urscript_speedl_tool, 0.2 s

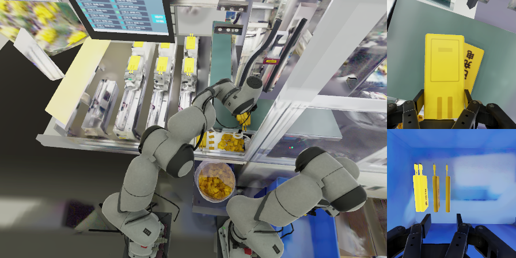R 703 1252 220, -1 100 0, -23 0 -97, 48. L 297 926 668, 9 97 23, 98 -14 17, 70. Camera 1206, 1 85 52, 100 -2 0

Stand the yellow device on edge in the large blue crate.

speedl(in_tool([-0.044, 0.001, -0.181, -0.02, -0.18, -0.19]), a=5) # right
rq_move(117) # right
speedl(in_tool([-0.046, -0.113, -0.045, -0.04, -0.09, 0.78]), a=5) # left
rq_move(170) # left
